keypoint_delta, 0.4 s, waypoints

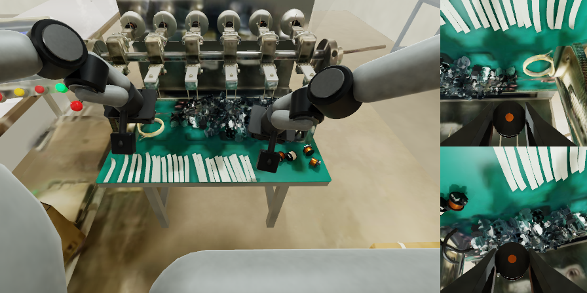R 104 383 416, -10 86 51, -98 -18 12, 30. L -188 334 424, 2 87 50, -100 -1 5, 29. Base. Camera 534, -1 71 70, 100 1 0

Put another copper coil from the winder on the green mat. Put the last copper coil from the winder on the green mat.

R613575491523491500581509497 L615539490543498501485498499 B500500500
